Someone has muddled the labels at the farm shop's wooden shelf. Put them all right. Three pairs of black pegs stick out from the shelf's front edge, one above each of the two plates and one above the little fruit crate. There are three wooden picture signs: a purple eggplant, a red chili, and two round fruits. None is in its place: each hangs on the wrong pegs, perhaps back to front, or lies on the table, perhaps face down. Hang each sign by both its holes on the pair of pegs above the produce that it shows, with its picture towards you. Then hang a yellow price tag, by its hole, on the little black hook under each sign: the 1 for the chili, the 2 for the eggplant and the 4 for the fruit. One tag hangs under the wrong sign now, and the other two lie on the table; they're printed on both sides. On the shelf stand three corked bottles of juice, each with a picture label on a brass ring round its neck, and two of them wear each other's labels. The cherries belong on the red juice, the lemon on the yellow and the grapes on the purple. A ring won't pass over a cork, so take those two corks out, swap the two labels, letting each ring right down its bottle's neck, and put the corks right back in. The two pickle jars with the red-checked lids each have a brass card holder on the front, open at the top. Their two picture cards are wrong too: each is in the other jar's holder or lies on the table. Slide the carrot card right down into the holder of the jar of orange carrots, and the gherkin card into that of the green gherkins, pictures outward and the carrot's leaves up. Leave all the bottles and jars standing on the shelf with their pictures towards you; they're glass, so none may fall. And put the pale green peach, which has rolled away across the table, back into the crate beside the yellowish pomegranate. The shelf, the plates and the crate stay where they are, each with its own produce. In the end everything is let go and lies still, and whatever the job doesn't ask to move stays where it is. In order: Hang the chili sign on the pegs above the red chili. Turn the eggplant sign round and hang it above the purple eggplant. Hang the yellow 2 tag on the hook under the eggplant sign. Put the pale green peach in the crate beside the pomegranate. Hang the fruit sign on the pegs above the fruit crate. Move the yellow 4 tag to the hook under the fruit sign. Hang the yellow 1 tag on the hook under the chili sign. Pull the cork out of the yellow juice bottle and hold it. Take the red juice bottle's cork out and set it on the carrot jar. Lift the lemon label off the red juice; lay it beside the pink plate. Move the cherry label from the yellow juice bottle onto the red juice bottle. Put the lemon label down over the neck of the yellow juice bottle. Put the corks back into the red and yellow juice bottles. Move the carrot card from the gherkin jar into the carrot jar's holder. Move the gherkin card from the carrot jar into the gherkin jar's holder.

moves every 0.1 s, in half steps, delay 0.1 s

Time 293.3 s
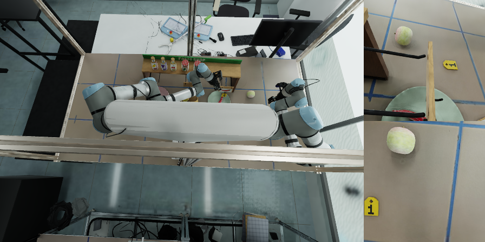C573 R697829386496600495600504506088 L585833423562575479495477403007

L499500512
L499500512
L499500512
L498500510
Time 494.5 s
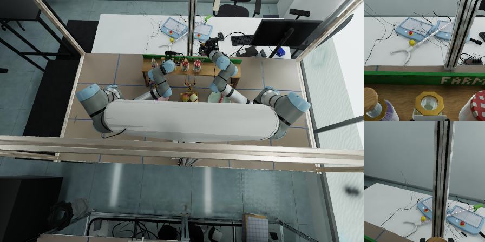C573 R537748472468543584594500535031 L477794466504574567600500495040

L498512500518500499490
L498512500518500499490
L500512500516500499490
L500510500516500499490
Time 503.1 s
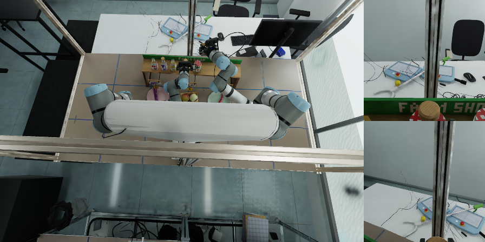C573 R537748472468543584594500535031 L504794467506543590600500493052

L504504532
L504502532
L503502530
L501500526
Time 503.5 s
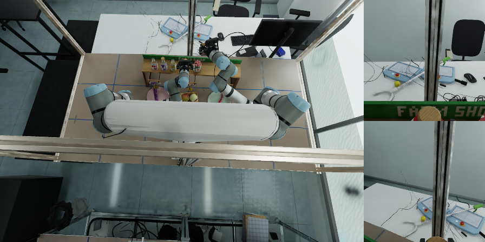C573 R537748472468543584594500535031 L504795471506543590600500493052

L501500522
L501500518
L499500514
L499500512
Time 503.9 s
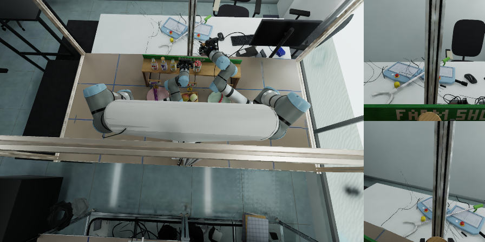C573 R537748472468543584594500535031 L505795473506543590600500493052

L499500512
L499500512
L501500512
L501500512
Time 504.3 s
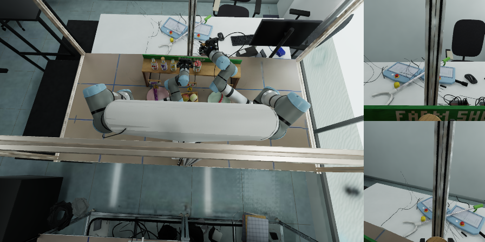C573 R537748472468543584594500535031 L505796474506543590600500493052

L500500510
L500500508
L498498506498500502466
L498498504498500502466
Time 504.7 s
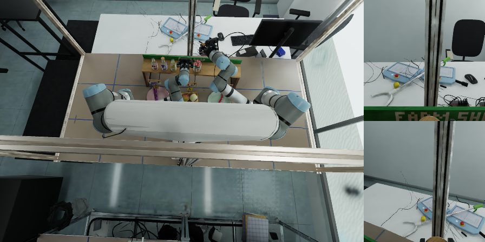C573 R537748472468543584594500535031 L505796475506543590600500493052

L498498502498500500466
hold
L498498502500500500477
L500496502500500500487
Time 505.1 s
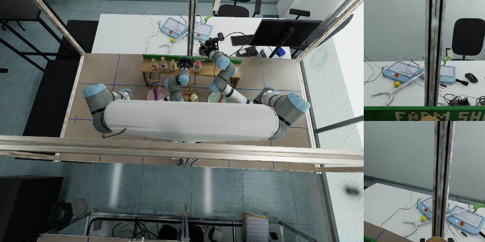C573 R537748472468543584594500535031 L505796475506544590600500493031

L500496500500500500487
L500498500500500500487
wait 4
L500494500
L500488500
L500482500
L500478500
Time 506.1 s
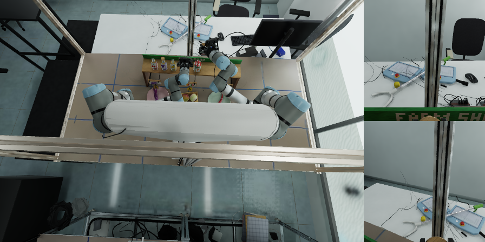C573 R537748472468543584594500535031 L504795475506544590600500493031

L500476500
L500476500
L500482500
L500488500
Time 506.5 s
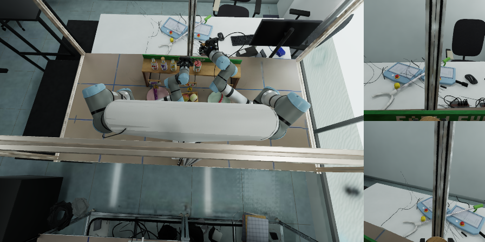C573 R537748472468543584594500535031 L505792475506544590600500493031

L500492500
L500496500
hold
hold
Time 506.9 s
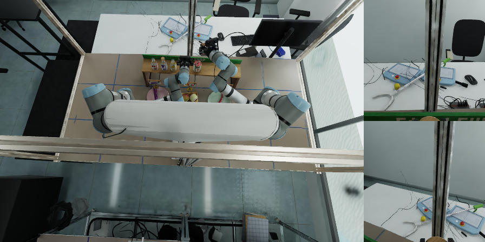C573 R537748472468543584594500535031 L505791475506544590600500493031

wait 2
L479488515500498496490
L426452546499496486490
L360404577499496472490
L301360596498496462490
L328378579498496466490
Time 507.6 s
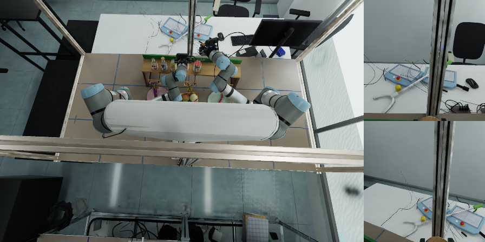C573 R537748472468543584594500535031 L494784481508543590600493495031

L323366565498498466490
L354386543499500472490
L395416527499500480490
L431446515499500488490
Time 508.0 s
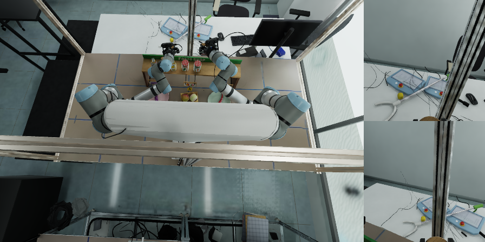C573 R537748472468543584594500535031 L475768489513543590598479495031

L462472508500500492490
L480488503
L490496500
L494500500
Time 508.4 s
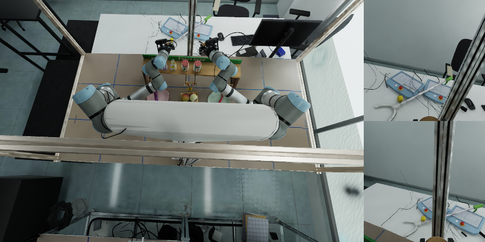C573 R537748472468543584594500535031 L470765490514542589597476495031

L496502500
hold
hold
hold
